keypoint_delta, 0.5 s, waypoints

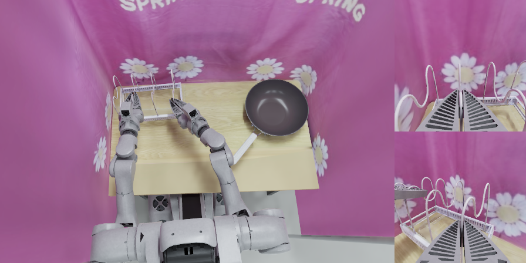R -125 1122 567, -58 34 74, 79 1 61, 4. L -301 1099 590, -8 35 93, 100 1 8, 5. Camera 1327, -1 94 35, 100 1 0

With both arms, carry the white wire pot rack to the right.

R501501500505500504498499499 L500498500496497501507497501
